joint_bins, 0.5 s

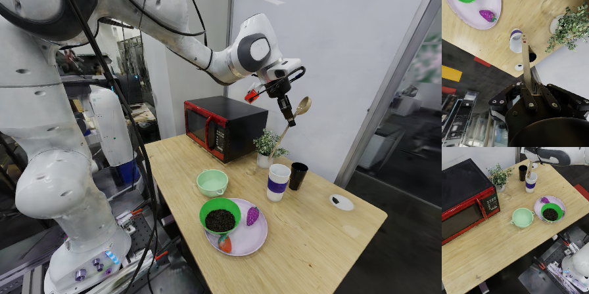R joints -10 4 -7 -110 -22 138 52, 641 -236 379, 32 -37 -87, 82 56 6, 22. Camera 67 -484 606, 58 64 -51, 74 -68 0

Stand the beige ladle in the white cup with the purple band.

126 132 126 131 123 133 122 0
